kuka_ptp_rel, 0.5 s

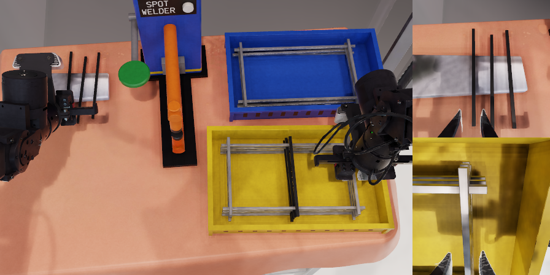R joints 3 97 56 -47 -2 6, 279 -288 46, -1 2 -100, -7 -100 -2, 22. L joints -12 101 54 5 -7 -7, 452 225 80, 70 -4 -71, -4 -100 1, 15. Camera 1 -3 868, 41 -4 -91, -8 -100 1

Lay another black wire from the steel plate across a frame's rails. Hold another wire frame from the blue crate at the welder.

R: PTP_REL {A1 0.17, A2 -1.71, A3 2.37, A4 -4.05, A5 0.68, A6 0.02}
R: GRIP(21.9)
L: GRIP(14.5)
